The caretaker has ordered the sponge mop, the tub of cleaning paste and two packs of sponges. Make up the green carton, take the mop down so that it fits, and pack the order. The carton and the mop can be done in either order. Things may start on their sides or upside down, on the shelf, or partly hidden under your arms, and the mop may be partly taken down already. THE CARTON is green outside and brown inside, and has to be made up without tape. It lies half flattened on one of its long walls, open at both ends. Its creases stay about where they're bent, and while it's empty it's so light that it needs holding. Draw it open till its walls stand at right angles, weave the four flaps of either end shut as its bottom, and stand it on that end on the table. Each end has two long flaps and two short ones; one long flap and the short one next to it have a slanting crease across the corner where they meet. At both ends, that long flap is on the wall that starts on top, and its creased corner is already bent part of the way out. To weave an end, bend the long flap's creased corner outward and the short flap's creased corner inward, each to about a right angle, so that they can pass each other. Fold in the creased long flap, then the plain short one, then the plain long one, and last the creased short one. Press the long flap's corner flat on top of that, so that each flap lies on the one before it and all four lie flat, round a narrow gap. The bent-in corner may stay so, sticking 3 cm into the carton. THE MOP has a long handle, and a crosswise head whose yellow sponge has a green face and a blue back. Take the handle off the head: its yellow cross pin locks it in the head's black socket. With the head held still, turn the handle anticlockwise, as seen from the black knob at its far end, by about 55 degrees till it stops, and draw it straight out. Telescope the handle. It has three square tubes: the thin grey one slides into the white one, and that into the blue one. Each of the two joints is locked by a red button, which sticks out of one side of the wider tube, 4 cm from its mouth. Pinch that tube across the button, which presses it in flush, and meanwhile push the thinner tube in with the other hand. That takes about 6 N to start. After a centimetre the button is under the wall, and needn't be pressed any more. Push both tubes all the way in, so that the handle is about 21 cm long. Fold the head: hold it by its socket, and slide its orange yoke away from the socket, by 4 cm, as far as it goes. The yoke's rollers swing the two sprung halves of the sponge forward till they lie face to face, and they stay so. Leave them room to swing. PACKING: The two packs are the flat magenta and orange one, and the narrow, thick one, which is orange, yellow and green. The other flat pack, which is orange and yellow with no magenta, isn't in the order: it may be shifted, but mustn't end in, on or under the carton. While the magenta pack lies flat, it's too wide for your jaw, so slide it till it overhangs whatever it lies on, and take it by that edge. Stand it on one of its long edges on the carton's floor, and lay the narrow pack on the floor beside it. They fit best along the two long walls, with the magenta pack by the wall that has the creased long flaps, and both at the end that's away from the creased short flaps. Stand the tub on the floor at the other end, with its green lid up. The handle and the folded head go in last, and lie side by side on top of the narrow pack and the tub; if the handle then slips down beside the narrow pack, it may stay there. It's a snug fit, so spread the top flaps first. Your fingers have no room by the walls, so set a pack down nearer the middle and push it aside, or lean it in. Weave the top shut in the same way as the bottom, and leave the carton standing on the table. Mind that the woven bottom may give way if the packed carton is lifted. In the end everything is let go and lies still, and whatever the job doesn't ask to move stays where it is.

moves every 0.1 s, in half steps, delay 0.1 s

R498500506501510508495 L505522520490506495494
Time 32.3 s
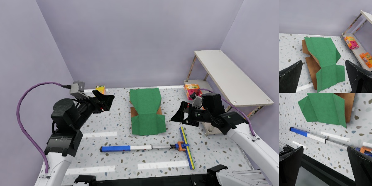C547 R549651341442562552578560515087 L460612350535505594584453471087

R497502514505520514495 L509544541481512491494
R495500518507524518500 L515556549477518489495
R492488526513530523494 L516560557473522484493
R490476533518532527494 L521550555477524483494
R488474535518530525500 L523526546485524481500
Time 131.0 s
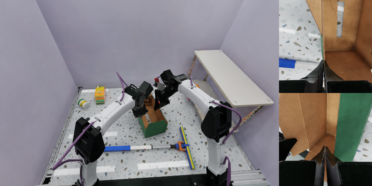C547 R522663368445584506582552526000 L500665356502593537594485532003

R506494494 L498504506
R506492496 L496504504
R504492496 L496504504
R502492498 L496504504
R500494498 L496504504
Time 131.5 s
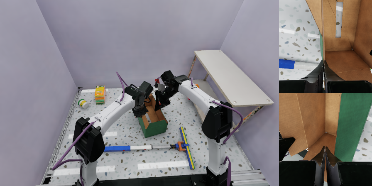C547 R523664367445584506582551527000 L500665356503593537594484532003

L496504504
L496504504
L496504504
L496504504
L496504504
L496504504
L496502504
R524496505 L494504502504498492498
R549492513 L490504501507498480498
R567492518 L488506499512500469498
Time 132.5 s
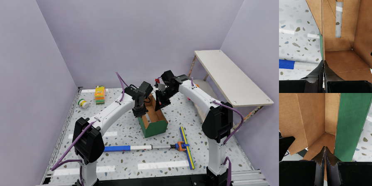C547 R524663367446584506582551526000 L500665356506592539593481531003

R579494523 L486506499510500465498
R585514523 L486506499510500465498
R581530521 L488506499510500465498
R551528511500494502500 L488508499510500465498
R528526502498494502500 L488508499510502463498
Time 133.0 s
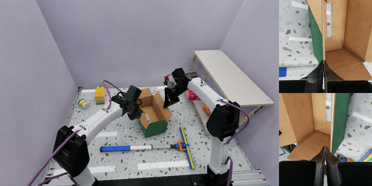C547 R538663372446584508583551525000 L498666356526585546586458529003

R506518496498494502500 L490508499510502465498
R500512498500494502500 L490508499510500465498
R475508480 L492506498505500476498
R450502463 L496504498503500486498
R446498461
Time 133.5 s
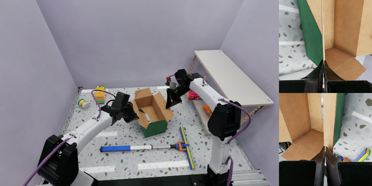C547 R541665371446584507582551526000 L496667356544574551575439524003

R427488455 L498502496
R422482459 L498502494
R434486466 L498502494
R453492453500506502500 L498502494
R472500442500508502500 L498502494
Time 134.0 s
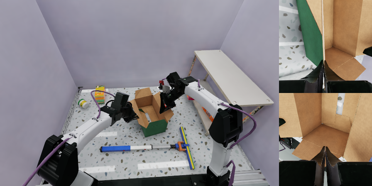C547 R528662360445584505581551529000 L496667356545573552574437524003

R484506435500508500500 L498502494
R483500451502506502500 L498502494
R484496467506506502500 L498502494
R489502477504506502500 L498502494
R496510476 L498502494
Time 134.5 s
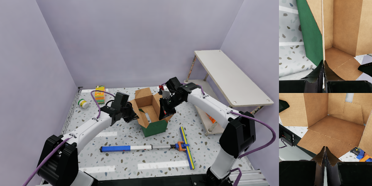C547 R528662349445584506581551528000 L496667356545573552574437524003

R496510476 L498502494
R493508486 L498502494
R493510488 L498502494
R493512488 L498502496
R495516484 L498502496
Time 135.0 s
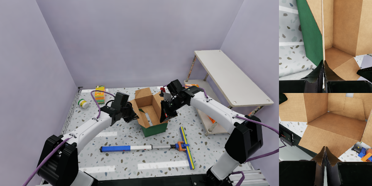C547 R529662345445583507581551528000 L496667356545573552574437524003

R495516482 L498502496
R495516482 L498502496
R495514486 L498502496
R493512492 L498502496
R492510496 L498502496
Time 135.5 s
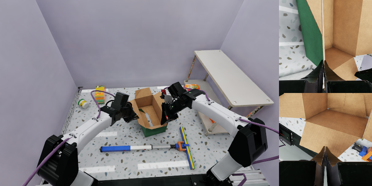C547 R529663343445583508581551528000 L496667356545573552574437524003

R490510497 L498502496
R490510497 L498502496
R490510497 L498502496
R492510498 L498502496
R494510500
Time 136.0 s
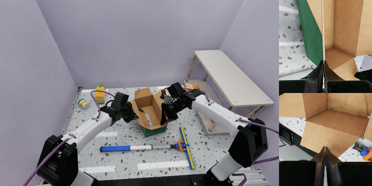C547 R529663342445583507581551527000 L496667356544573552574438524002

R498508502
R498506502
R500506502
R500506502
R500506502
R500506502
R500506502
R500504502
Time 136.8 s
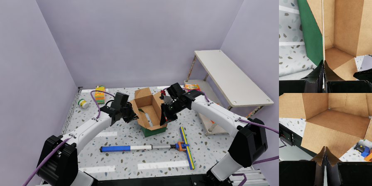C547 R528664342445583507582551527000 L496667356544573552574438525002

hold
hold
hold
L502500498498500500528
L500500500500500500528
L502500502500500500524
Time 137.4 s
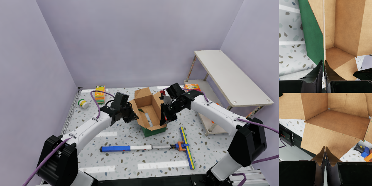C547 R528664342445584507582551526000 L495669355543575550575440527017

L509482519510500495500
L511476523512500495500
L511476523512500495500
L511476523512500495500
L511478521512500495500
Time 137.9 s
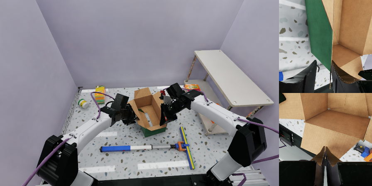C547 R528664342446584507582551526000 L494670353542577548576441528029

L511480519510500495500
L509482515508500497500
L505486510
L504490506
L504490504
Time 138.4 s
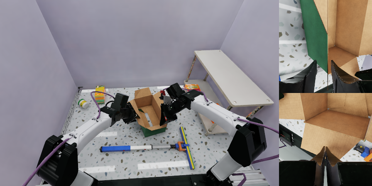C547 R528664342446584507582551526000 L495669355543574551575439526029

L504492502
L502494502
hold
hold
hold
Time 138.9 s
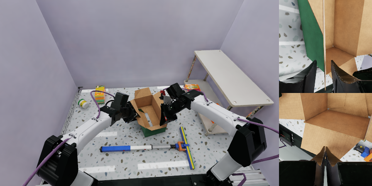C547 R528664342446584507582551526000 L495667356544574552574438525029

hold
R505458518 L479470477
R508418539 L459436455
R519404555504500494514 L437430474502500506506
R530414560507500488508 L424430501505502512506
R545442543503500480507 L424454525505506516500
R556474534502500470504 L428488534499508522506
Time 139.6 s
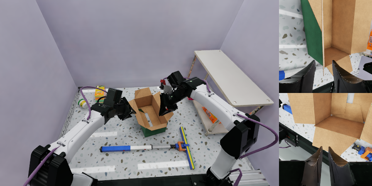C547 R528650351446584511582549528009 L487656357541571557574438525035

R562494530504500466508 L432510534495510524506
R566502530506500462507 L436514538493512524500
R568502534510500463510 L433510540495512524506
R568498540512500463509 L435502544499512524506
R567500542514500463506 L435502544499512522505
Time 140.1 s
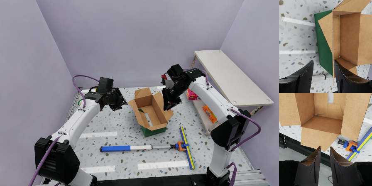C547 R537648358465593514590530531023 L473652371530574560582448523046

R569498542514502461509 L435506544499510522507
R569498544514502461509 L431510546499510524506
R569498544514502461506 L431512546499508524500
R569498546514502461509 L429514548499508524507
R571498545514502461509 L429514550499508524507
